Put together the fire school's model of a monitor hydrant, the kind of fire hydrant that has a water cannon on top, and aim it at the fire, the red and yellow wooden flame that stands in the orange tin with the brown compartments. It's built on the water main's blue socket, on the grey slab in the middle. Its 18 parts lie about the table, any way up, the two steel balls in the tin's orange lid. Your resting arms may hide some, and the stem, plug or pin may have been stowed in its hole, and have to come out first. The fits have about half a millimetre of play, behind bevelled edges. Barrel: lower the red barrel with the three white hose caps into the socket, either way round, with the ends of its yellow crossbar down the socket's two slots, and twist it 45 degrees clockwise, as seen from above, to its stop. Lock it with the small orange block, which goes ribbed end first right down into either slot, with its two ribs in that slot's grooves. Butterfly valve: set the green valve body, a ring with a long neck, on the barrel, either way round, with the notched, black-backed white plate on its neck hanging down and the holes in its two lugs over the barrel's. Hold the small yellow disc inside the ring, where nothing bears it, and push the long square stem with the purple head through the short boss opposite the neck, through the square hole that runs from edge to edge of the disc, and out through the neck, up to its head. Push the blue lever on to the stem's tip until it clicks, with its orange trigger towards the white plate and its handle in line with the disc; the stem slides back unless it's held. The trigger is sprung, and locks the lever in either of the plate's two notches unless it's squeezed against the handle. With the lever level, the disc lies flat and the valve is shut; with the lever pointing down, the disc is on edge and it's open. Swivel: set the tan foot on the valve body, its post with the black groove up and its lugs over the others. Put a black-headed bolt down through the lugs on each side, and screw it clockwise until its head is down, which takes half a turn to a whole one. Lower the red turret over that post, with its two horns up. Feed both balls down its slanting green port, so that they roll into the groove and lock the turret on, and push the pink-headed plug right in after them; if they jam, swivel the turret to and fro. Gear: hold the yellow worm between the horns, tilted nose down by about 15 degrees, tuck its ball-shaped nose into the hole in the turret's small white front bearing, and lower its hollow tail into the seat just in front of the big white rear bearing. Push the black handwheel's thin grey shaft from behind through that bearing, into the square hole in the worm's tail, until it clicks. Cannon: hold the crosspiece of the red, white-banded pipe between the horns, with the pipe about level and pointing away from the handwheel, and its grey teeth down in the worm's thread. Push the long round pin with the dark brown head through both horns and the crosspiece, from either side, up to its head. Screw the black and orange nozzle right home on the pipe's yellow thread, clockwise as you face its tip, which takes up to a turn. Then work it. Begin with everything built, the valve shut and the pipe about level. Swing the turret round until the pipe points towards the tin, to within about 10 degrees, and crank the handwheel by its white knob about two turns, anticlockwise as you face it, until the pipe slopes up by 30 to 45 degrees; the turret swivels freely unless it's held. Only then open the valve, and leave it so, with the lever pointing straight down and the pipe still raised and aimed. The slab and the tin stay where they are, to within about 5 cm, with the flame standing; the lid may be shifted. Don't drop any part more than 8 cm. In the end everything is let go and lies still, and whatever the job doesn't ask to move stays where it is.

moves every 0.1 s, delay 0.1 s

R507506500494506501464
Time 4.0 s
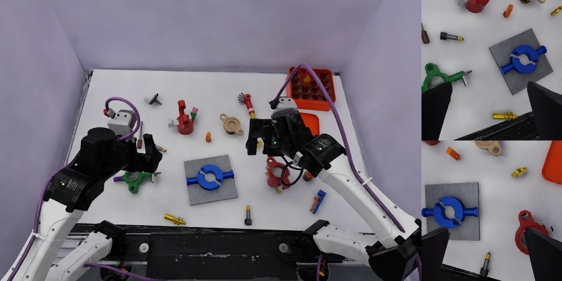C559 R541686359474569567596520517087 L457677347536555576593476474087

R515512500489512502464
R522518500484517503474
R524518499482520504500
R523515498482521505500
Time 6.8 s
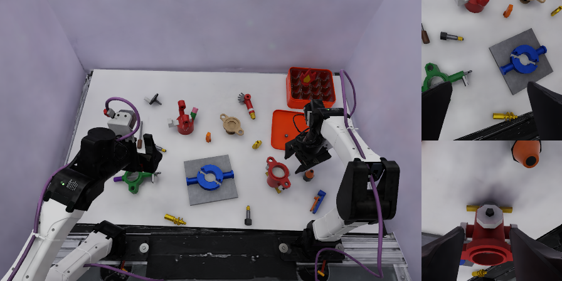C559 R573719357500600503548503412051 L457677347536555576593476474087

R500503495497503501500
R500503495497502501500
R499503495497502501500
R499502496497502500500
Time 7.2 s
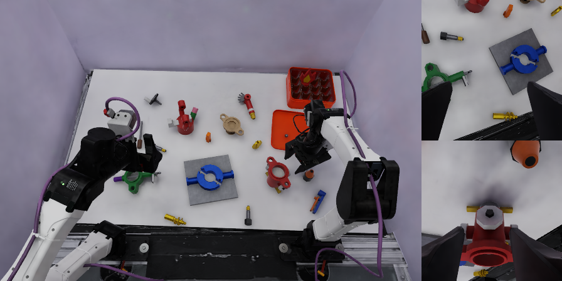C559 R573720357500600503547502412051 L457677347536555576593476474087

R500502497
R500501497
R500500497
R500499497
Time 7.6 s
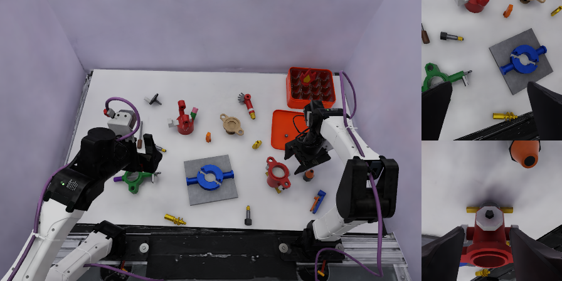C559 R572721357499600501545502411051 L457677347536555576593476474087

R500499497
R500499498
hold
hold
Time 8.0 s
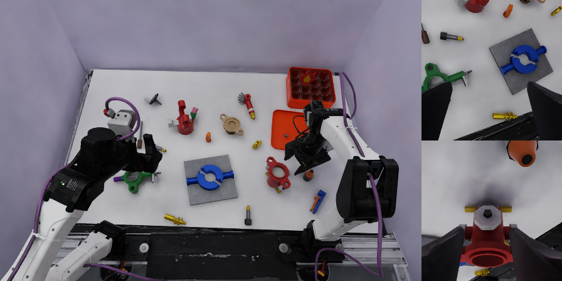C559 R572720356499600500545500411051 L457677347536555576593476474087

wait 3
R497506503502499501500
R494513505504499501500
R493520504504500501500
R492523503504500501500
